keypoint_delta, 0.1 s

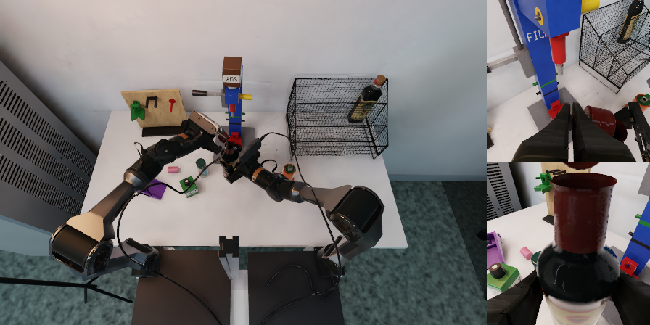R -33 792 424, -67 38 64, 69 -2 73, 62. L -72 673 458, 55 50 67, 76 2 -65, 0. Camera 965, 2 89 46, 100 -2 0

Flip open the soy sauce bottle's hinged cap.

R500500500509500510491500490 L499485499499503500498503500
